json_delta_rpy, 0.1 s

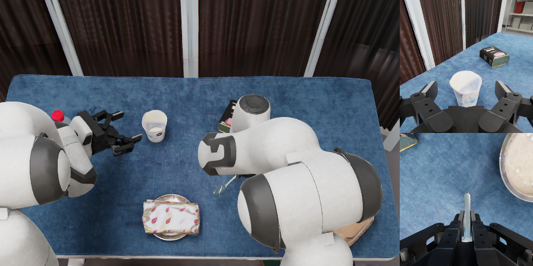R 402 -163 80, -5 5 -100, -73 -68 1, 8. L 515 144 143, 59 -72 -37, -78 -63 -1, 85. Camera -204 -56 1359, 50 0 -87, 0 -100 0

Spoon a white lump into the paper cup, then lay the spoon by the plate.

{"right": {"position": {"x": -8.1, "y": 0.2, "z": -3.2}, "rotation": {"roll": 0.4, "pitch": 0.9, "yaw": -0.3}, "grip": 0.00}}
